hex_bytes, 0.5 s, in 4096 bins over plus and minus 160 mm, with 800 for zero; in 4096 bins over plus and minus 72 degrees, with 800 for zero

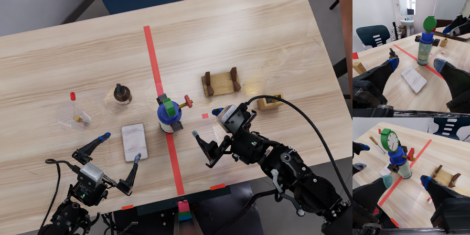R 71 626 123, -67 53 51, 66 13 74, 66. L -125 649 72, 55 7 83, 84 1 -55, 84. Camera 779, 1 98 21, 100 -1 0

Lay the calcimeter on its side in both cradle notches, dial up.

6A87E4A8BA2F99562F19180A7FA7F98008008001A5
